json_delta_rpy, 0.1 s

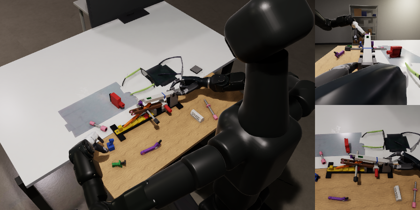R 480 -80 82, 0 100 1, 100 0 0, 36, tips -31 81 170, -32 138 177, -33 99 117, -52 101 114, -69 103 109. L 422 319 46, -9 -50 -86, 99 -11 -3, 44, tips -8 81 174, -7 142 186, 6 98 122, 25 101 123, 44 103 122. Camera -267 552 1054, 55 -39 -74, -58 -81 0

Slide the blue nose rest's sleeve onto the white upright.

{"right": {"grip": 0.00}, "left": {"position": {"x": 1.1, "y": -2.7, "z": -0.1}, "rotation": {"roll": -0.2, "pitch": -0.2, "yaw": -0.3}, "grip": 0.51}}
